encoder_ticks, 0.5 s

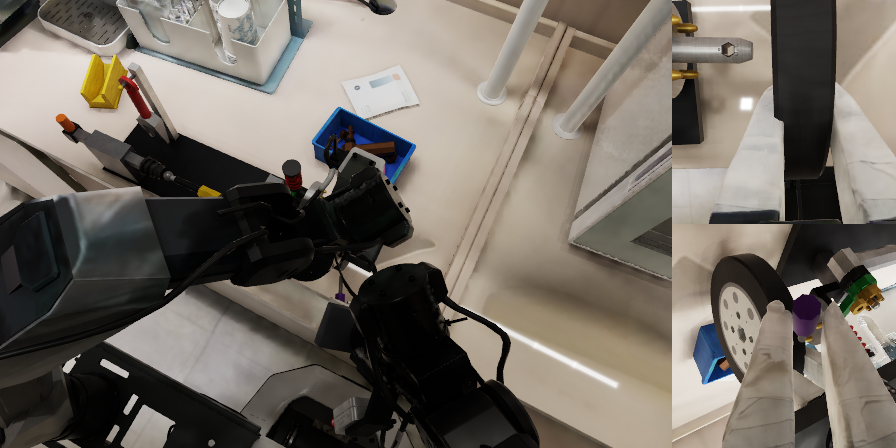R joints 53 117 -73 10 9 -138, 259 60 150, 28 58 -76, -31 81 50, 12. L joints -40 119 -77 23 18 -34, 363 100 129, 51 0 -86, -3 -100 -1, 22. Camera 145 13 695, 35 17 -92, 44 -90 0
2645,3374,1215,2161,2146,474,12,1597,3408,1167,2310,2252,1665,22

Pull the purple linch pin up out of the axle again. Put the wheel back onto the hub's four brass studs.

2645,3374,1215,2161,2146,474,0,1599,3403,1164,2310,2253,1666,0
